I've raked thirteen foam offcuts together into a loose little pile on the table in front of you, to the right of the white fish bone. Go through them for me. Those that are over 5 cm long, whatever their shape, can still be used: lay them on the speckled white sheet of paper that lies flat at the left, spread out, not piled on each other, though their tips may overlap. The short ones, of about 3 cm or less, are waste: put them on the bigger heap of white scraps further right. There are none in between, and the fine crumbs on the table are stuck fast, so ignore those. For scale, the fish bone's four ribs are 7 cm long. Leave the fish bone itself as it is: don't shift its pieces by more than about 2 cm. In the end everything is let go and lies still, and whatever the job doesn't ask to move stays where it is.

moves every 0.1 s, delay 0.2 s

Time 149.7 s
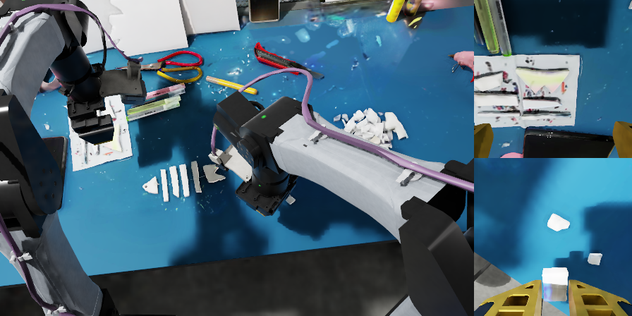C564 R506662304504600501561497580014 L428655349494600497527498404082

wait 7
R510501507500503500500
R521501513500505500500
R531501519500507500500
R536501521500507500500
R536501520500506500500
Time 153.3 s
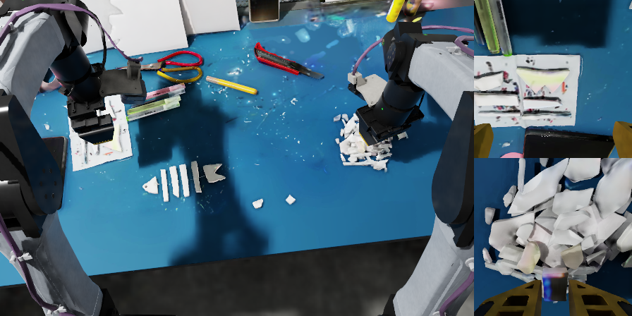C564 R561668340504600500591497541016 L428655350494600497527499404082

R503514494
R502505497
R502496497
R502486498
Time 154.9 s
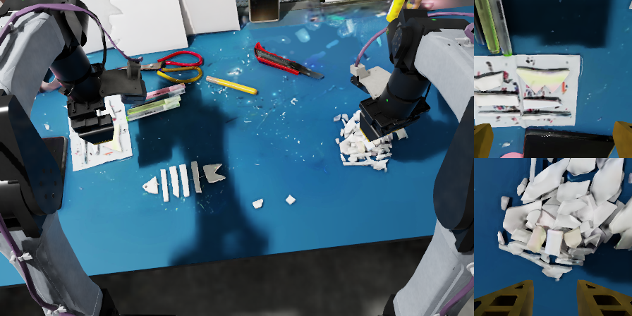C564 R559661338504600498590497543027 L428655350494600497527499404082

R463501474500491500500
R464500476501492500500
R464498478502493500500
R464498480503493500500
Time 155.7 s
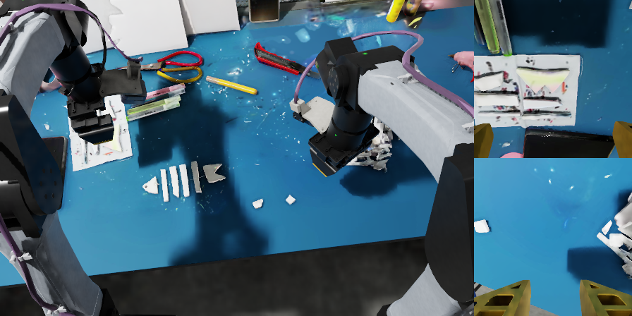C564 R535659321505600497577499564030 L428655350494600497527499404082

R471502484503497501500
R476504487503498501500
R479505489502498501500
R483506491
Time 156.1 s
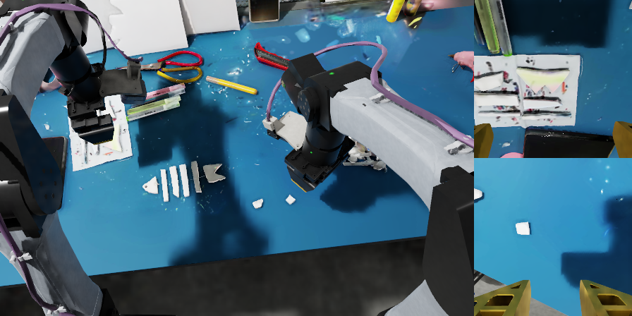C564 R525659315505600498571498571030 L428655350494600497527499404082

R485506493503499501500
R488508494
R490508495502500501500
R492508498
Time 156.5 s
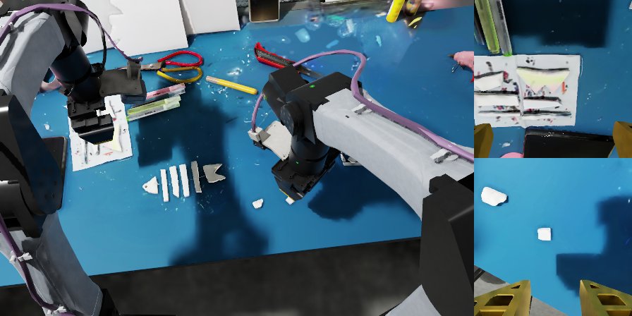C564 R521661312505600498568498573030 L428655350494600497527499404082

R493509499503500501500
R495511499
R496512499
R496512500
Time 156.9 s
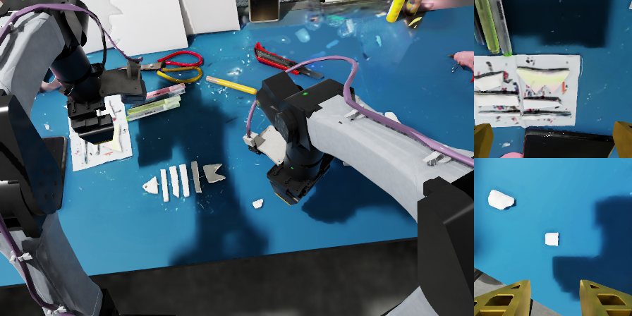C564 R519662311505600498567498574030 L428655350494600497527499404082

R497512501
R497510500
R497509500
R497508499
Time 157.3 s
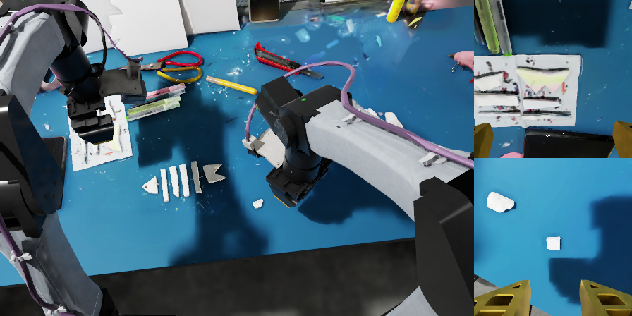C564 R519664311504600499567498575030 L428655350494600497527499404082

R497508499
R498508498
R498508498
R498506498
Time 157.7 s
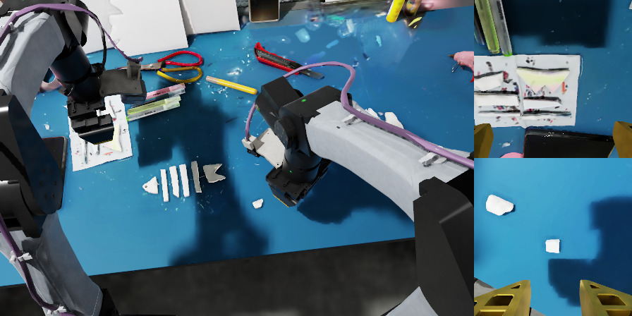C564 R518665311504600500567497575030 L428655350494600497527499404082

R499504500
R500503500
R500502500
hold
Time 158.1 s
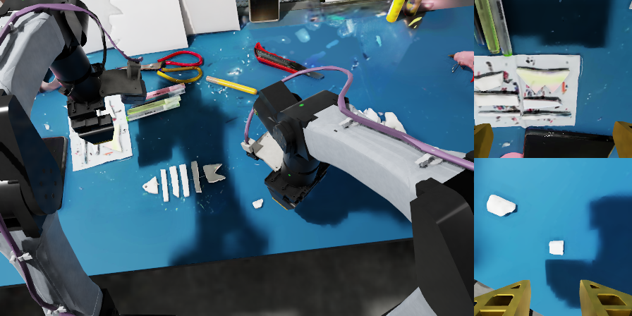C564 R518666310504600500567497574030 L428655350494600497527499404082

hold
hold
R500507500
R500513501
R500518501
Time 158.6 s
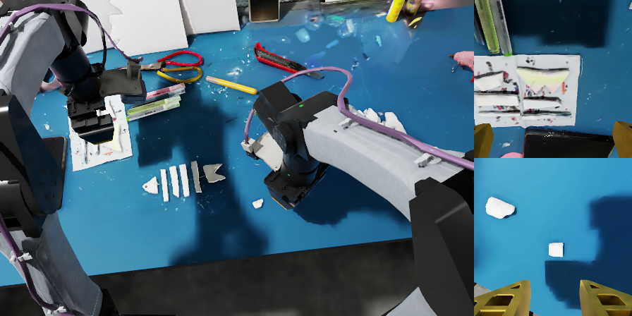C564 R518666310504600500567497574030 L428655350494600497527499404082

R499518502
R499516503
R498514504
R499513503
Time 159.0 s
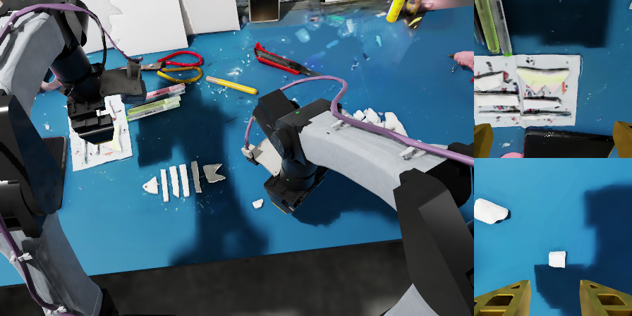C564 R518671310505600499567498574030 L428655350494600497527499404082

R499512503
R499510503
R499509503
R499507502
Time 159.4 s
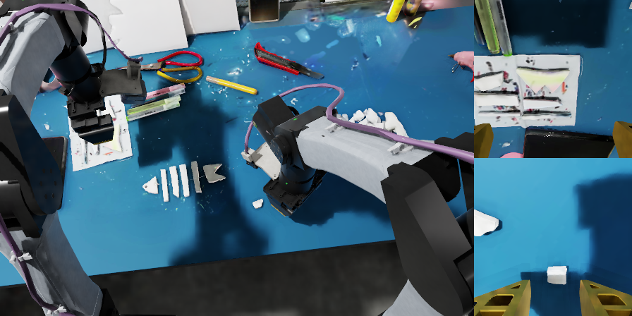C564 R518676310504600499567498574030 L428655350494600497527499404082

R500506501
R500504501
R500502501
hold
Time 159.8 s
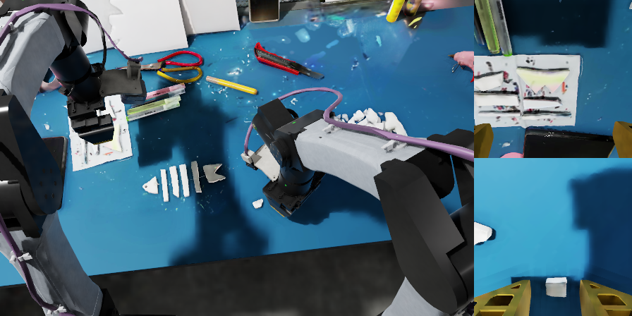C564 R518678311504600500567497574030 L428655350494600497527499404082

hold
R501501500499500500495
R501501500499500500495
R501501499499500500492
R500501500500500500492
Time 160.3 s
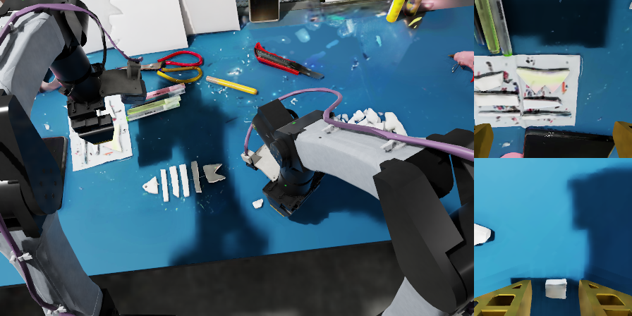C564 R518678311504600500567497574028 L428655350494600497527499404082

R500501500500500500492
R501501500499500500492
R501501499499500500492
R501501499499500500493
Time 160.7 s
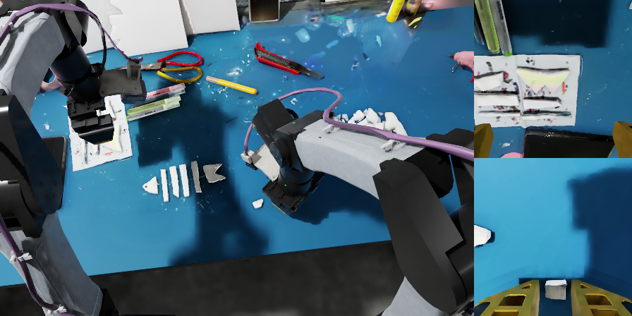C564 R517678311504600500567497574018 L428655350494600497527499404082

R500501499500500500495
R500501499500500500495
R501501499499500500495
R501494499499500500506
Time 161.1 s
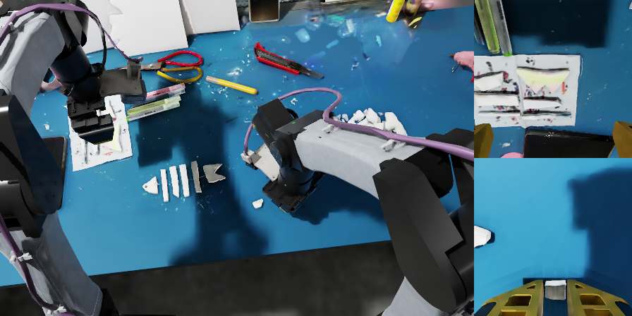C564 R517678311504600500567497574012 L428655350494600497527499404082

R501486499
R500473499
R500459499
R499448501
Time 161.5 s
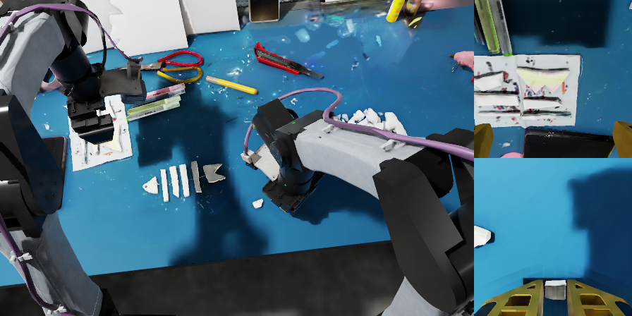C564 R518678311504600500567497574012 L428655350494600497527499404082

R499442501
R500453498
R502467495
R503479493
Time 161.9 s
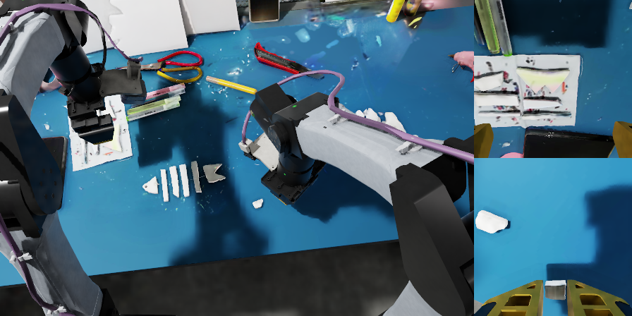C564 R517669312504600500567497574012 L428655350494600497527499404082

R502482495
R500482498
R499483500
R499487501503499502500
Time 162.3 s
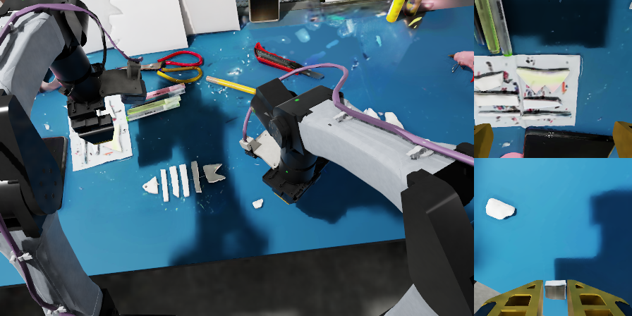C564 R518666311505600497567498574012 L428655350494600497527499404082

R500494501
hold
R500502500
R500503500
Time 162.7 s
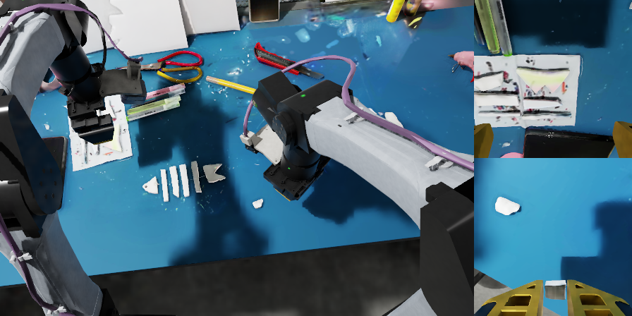C564 R517661311504600500567497574012 L428655350494600497527499404082

R500503500
R500503500
R500502500
R500502500
R500502500
R500502500
R500502500
R509502508499507500500
R518502516499514500500
R526502524499520500500
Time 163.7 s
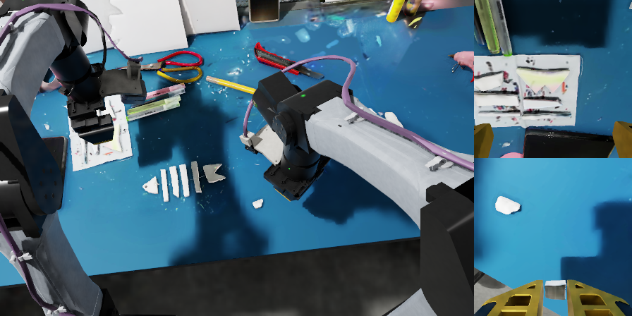C564 R518661311504600500567497574012 L428655350494600497527499404082

R529502529500524500500
R528501530500525500500
R528501530499526500500
R528501531499527500500
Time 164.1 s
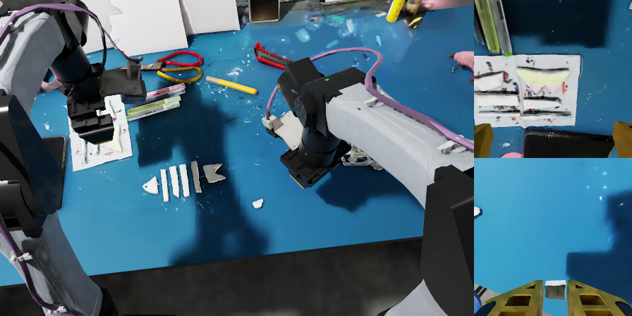C564 R526662318504600500579497562012 L428655350494600497527499404082

R529501529499527500500
R530502526498527499500
R530502525497527499500
R530503526497528500500
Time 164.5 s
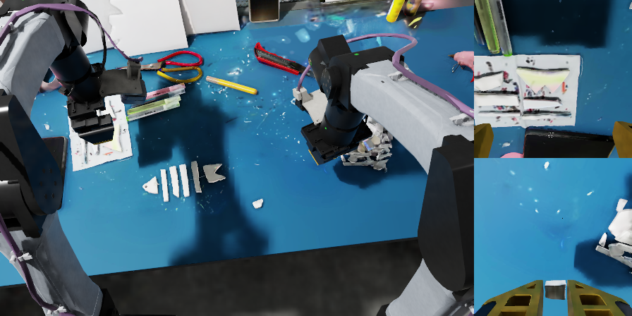C564 R534661328503600501590497544012 L428655350494600497527499404082

R531504525497528500500
R530507523497528500500
R529510523496528500500
R525516520496526501500
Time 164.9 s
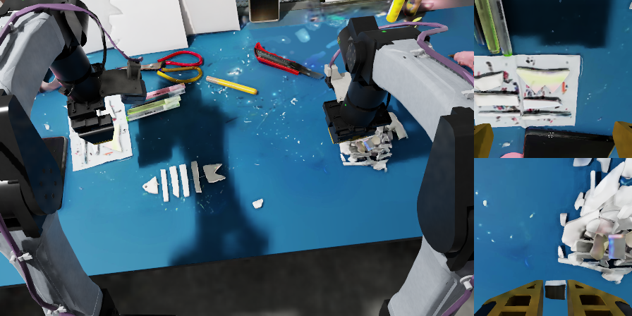C564 R545661339503600501598497517012 L428655350494600497527499404082

R522521517496525501500
R515524509497521501500
R509524507498517500500
R504521507500511500500
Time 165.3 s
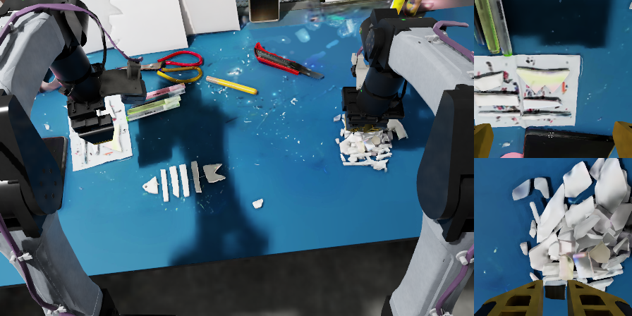C564 R553666346503600497600497495012 L428655350494600497527499404082

R502521507501508500500
R502519505500506500500
R502517503499506500500
R501515501499505500514
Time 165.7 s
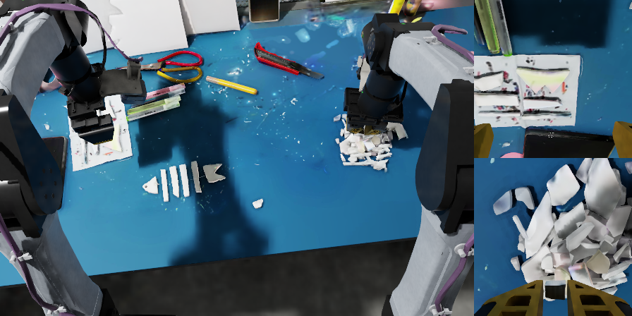C564 R554669347502600497599497487012 L428655350494600497527499404082

R501513501499505500512
R502511501499504500507
R502509501499504501500
R501502500499503500500
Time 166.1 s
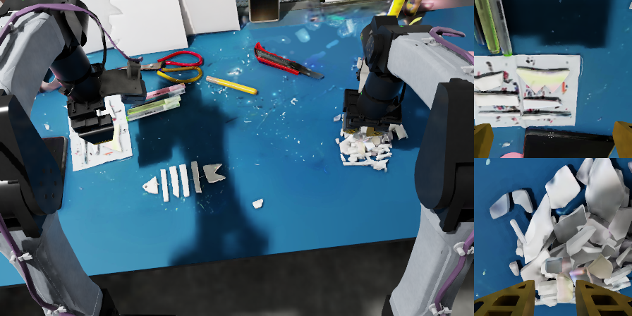C564 R554670347502600497599497486024 L428655350494600497527499404082

R501494500499503500500
R501484501499503500500
R501474501499503500500
R501468500499503500500
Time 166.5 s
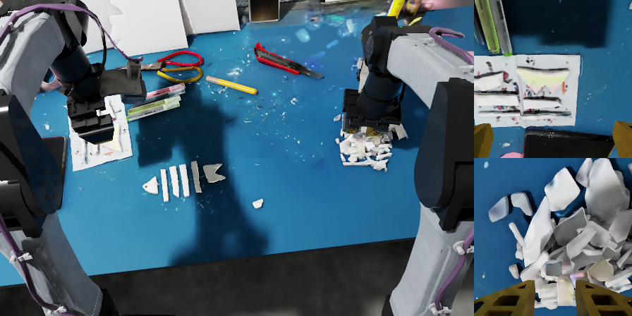C564 R554670348502600497599497485024 L428655350494600497527499404082

R501468497499503500500
R501476494498503501500
R501481494498503500500
R501484496
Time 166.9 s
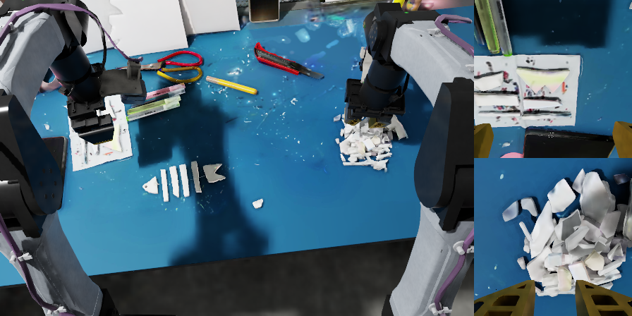C564 R554665349502600497599497485024 L428655350494600497527499404082

R501485497
R490486491501508500500
R480487484501514500500
R469487477502519500500
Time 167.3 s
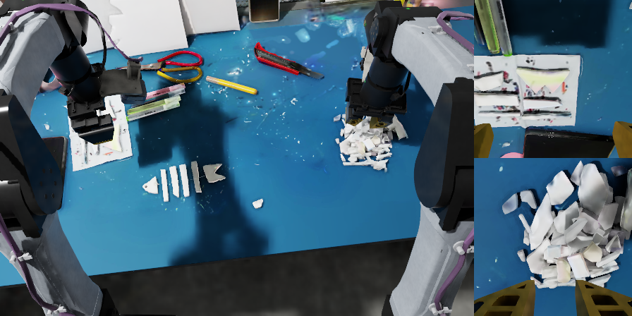C564 R554663348502600495599497484024 L428655350494600497527499404082

R461490473501521500500
R460493474502523500506
R462495477503525500506
R463496478503527500500
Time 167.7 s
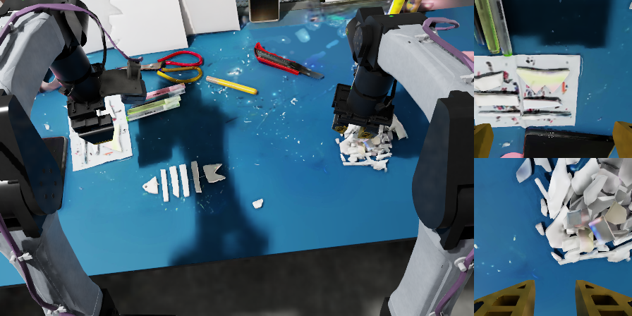C564 R546661341502600493595496470025 L428655350494600497527499404082

R463495480504527501500
R462495481504527501500
R462496480504527501500
R461496479504528501500
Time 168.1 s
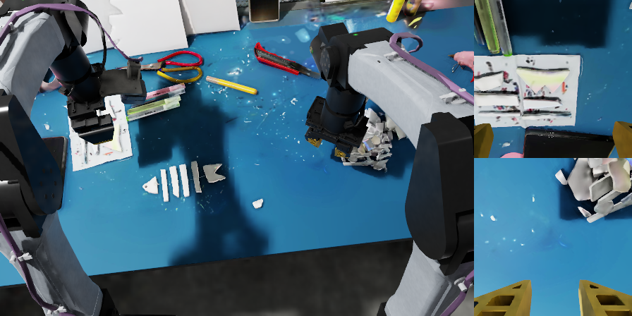C564 R534661333502600492587494450029 L428655350494600497527499404082

R461497478504528501500
R461497478504528501500
R462496478503528501500
R465498479503527501500
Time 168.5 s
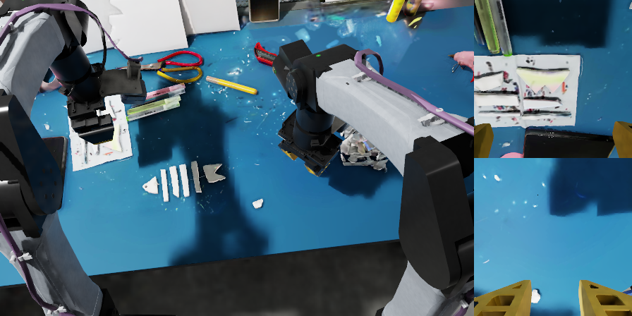C564 R523660326502600493574494433029 L428655350494600497527499404082

R468499480503526502500
R473500482502523502500
R476501485502520502500
R480502489502517502500
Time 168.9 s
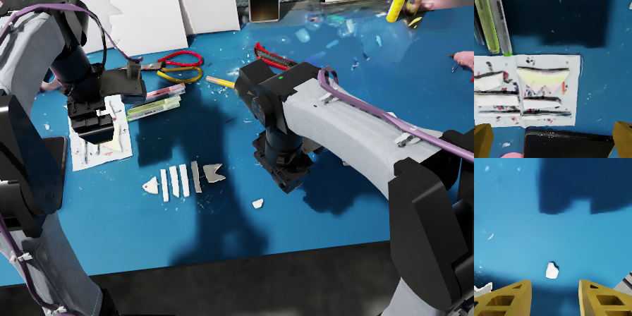C564 R512661320501600494557494418029 L428655350494600497527499404082

R482504489502515502500
R486505491502513501500
R488507492501511501500
R491508495501509501500
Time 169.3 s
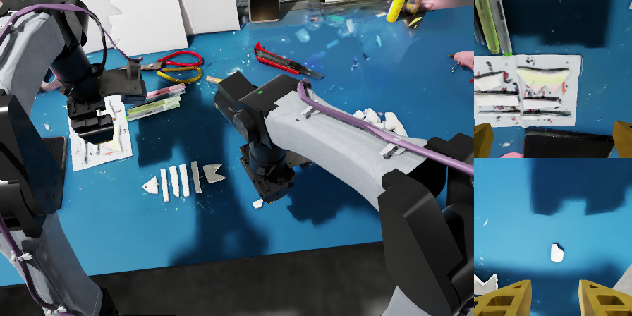C564 R507661317501600495546495411029 L428655350494600497527499404082

R494510496501508501500
R496511496500505501500
R497512497500504501500
R497512498
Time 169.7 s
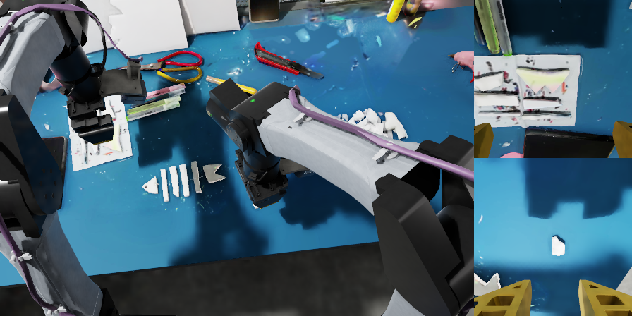C564 R505662315500600496538496408029 L428655350494600497527499404082

R497514497
R497512497
R497510497
R497508497
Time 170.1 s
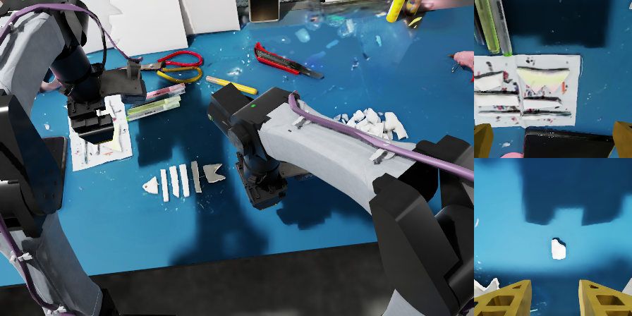C564 R505664315499600497536497407029 L428655350494600497527499404082

R497507497
R498507496
R498507496
R499506497
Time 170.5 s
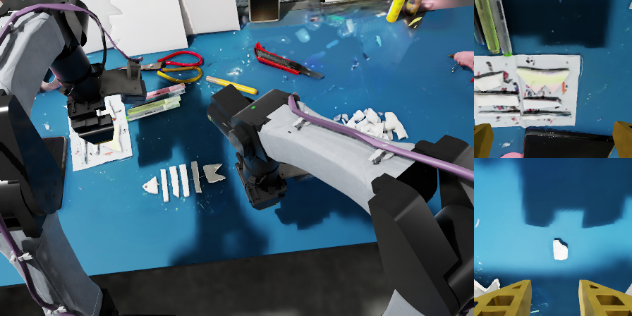C564 R505665316498600497535498406029 L428655350494600497527499404082

R500504499
R500502500
hold
hold
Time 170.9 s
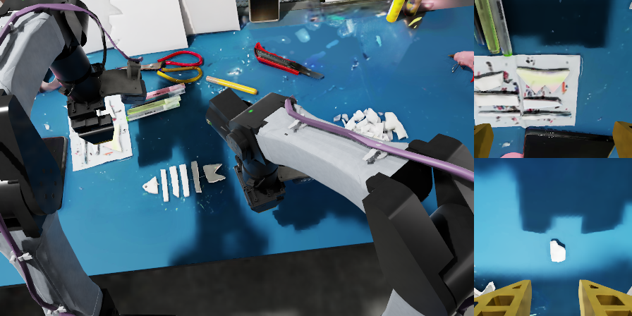C564 R504666315499600497535497406029 L428655350494600497527499404082

hold
R500506499
R499513498
R499517497
R498518497
R497515500
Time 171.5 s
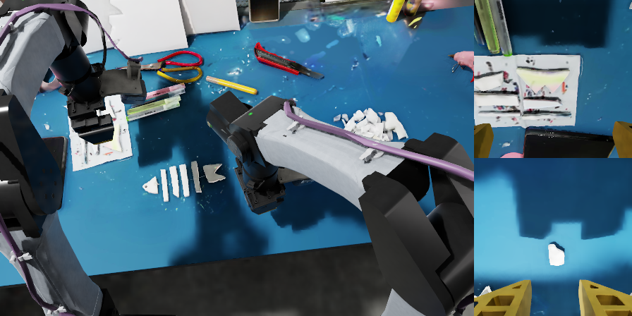C564 R505669314499600496535496406029 L428655350494600497527499404082

R496514502
R497512503
R497511503
R498509502
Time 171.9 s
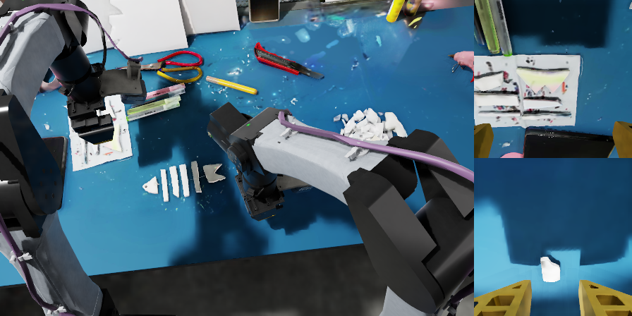C564 R505674313500600495535496406029 L428655350494600497527499404082

R498508502
R499507501
R498506501
R499504501
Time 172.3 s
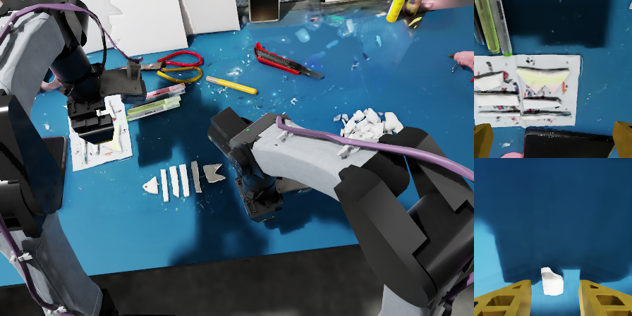C564 R504677314499600496535496406029 L428655350494600497527499404082

R499502501
hold
R499502501
R499502501501499500495
R499502501501499500495
R499502500500499500492
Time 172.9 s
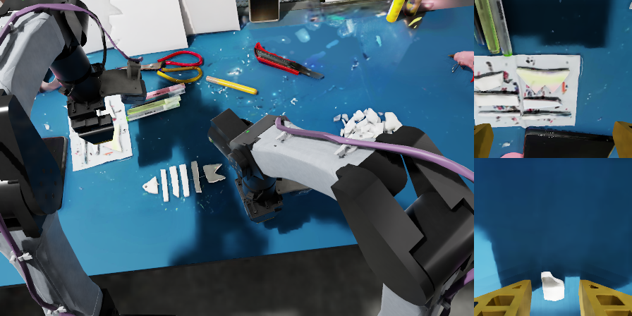C564 R504678314499600496535497406028 L428655350494600497527499404082

R500501499500499499492
R500501498499499499492
R501501498499500499492
R501501499499500499493
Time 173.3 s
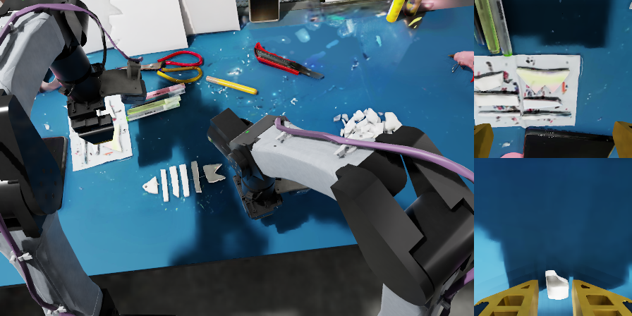C564 R504678314499600497535498406018 L428655350494600497527499404082

R501501499499500499494
R501501499499500499495
R501501499499500500495
R501501498499500500495
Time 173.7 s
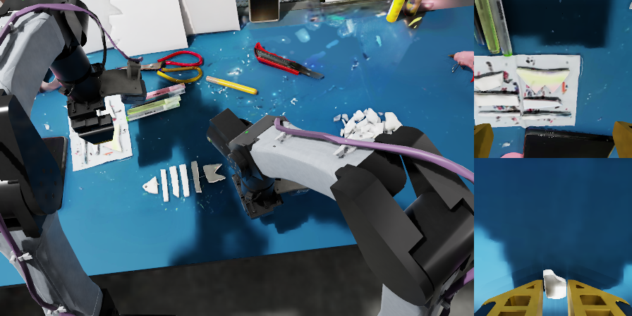C564 R504678314499600497535498406013 L428655350494600497527499404082

R501494499499500499506
R502487499
R502473499
R501459499
R500449500
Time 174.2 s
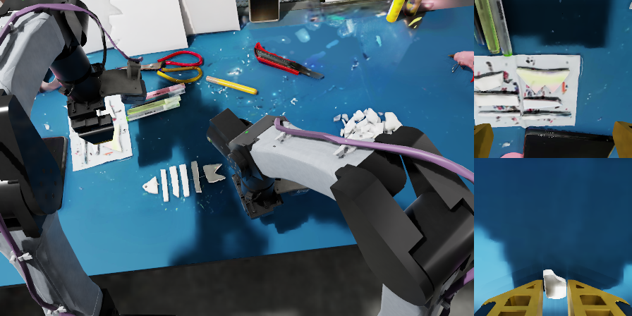C564 R504678314499600497535498406013 L428655350494600497527499404082

R500443499
R502452497
R504464495
R505476495
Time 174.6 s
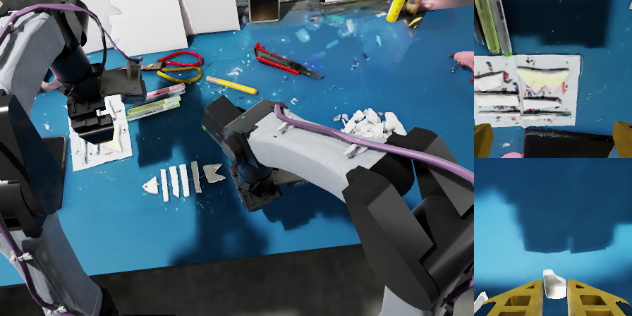C564 R503671315500600496535496406013 L428655350494600497527499404082

R504480496
R502480498
R502480499
R501481500
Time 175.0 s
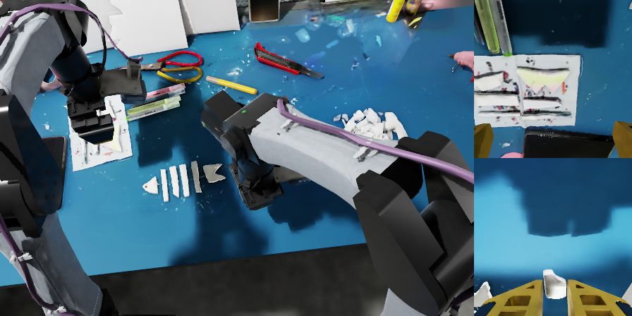C564 R503667314501600494535495407013 L428655350494600497527499404082

R500486501
R500493500
hold
R501502500
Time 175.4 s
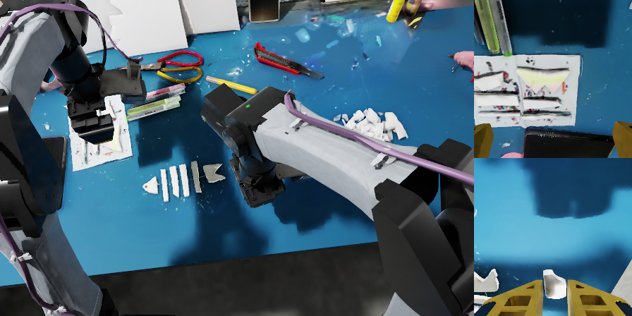C564 R503662314499600496535497407013 L428655350494600497527499404082

R500502501
R499502501
R499502501
R500502501
R500502501
R500502501
hold
R499502501
R510502508500497501500
R521502515500494501500
R532501521500490500500
R538501524501487500500
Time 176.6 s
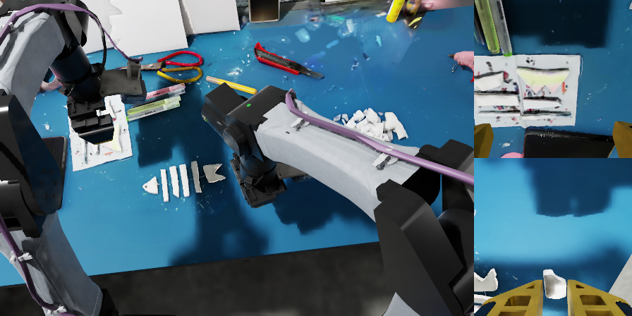C564 R505662314499600496535496407013 L428655350494600497527499404082

R538501522501483500500
R538502521501481500500
R538502521501481500500
R537502522501481500500
